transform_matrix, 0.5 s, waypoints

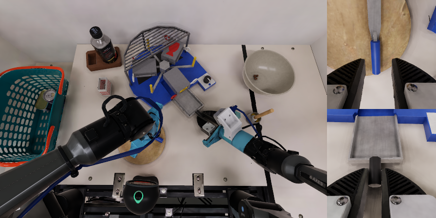R 292 -174 18, 60 53 -60, 65 -76 -2, 16. L 221 17 71, 5 -5 -100, 88 -46 7, 33. Camera 145 -25 588, 30 0 -95, 1 -100 0
right matrix: 0.469 0.648 0.600 0.292 0.378 -0.762 0.526 -0.174 0.798 -0.020 -0.602 0.018; gripper: 0.016
left matrix: 0.465 0.884 0.053 0.221 0.885 -0.462 -0.052 0.017 -0.022 0.071 -0.997 0.071; gripper: 0.033

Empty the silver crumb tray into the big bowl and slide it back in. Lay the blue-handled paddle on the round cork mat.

right matrix: 0.495 0.587 0.641 0.292 0.355 -0.810 0.467 -0.165 0.793 -0.004 -0.609 0.016; gripper: 0.000
left matrix: 0.465 0.884 0.053 0.221 0.885 -0.462 -0.053 0.017 -0.022 0.072 -0.997 0.071; gripper: 0.034
